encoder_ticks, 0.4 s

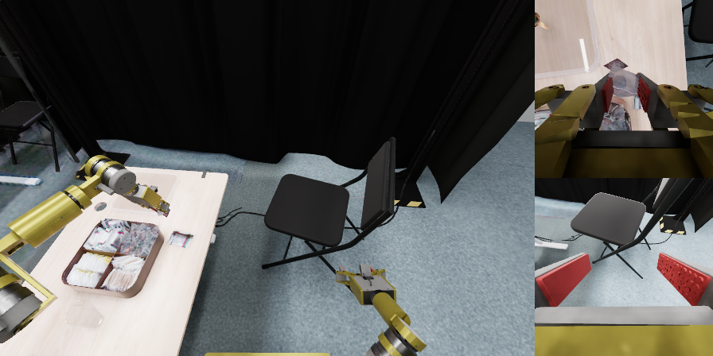R joints -120 95 -126 104 -54 -47 -133, 430 -291 58, 71 -1 -70, 2 -100 4, 83. L joints -121 -74 130 -71 -26 70 -16, 628 396 113, 31 -8 -95, -25 -97 0, 30. Torso joints 238. Base. Camera 60 -2 890, 69 0 -73, 0 -100 0
684,3126,615,3234,1433,1508,530,83,668,1207,3527,1235,1754,2847,1862,30,238,0,0,2048

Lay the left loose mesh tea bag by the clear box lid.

684,3126,615,3234,1433,1508,530,83,648,1130,3518,1403,1792,2714,1911,27,238,0,0,2047
